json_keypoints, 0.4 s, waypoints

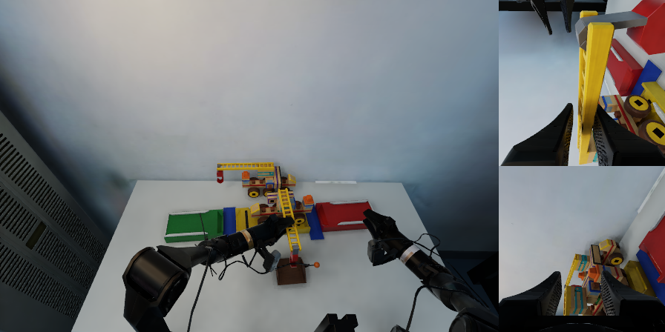R 309 -262 216, 89 43 -14, -3 -26 -97, 40. L 302 -27 192, 44 -89 -13, -3 13 -99, 20. Camera -112 80 872, 70 2 -72, 1 -100 -1
{"right": {"points": [202.6, -314.5, 232.9, 310.1, -254.7, 244.6, 308.4, -270.1, 186.9]}, "left": {"points": [248.5, 79.2, 208.2, 300.9, -24.6, 172.5, 302.2, -29.9, 211.9]}}

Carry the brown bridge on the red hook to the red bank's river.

{"right": {"points": [202.5, -314.4, 233.0, 310.0, -254.4, 244.9, 308.3, -270.0, 186.9]}, "left": {"points": [248.6, 77.4, 226.8, 296.6, -28.5, 191.2, 300.1, -32.7, 229.5]}}
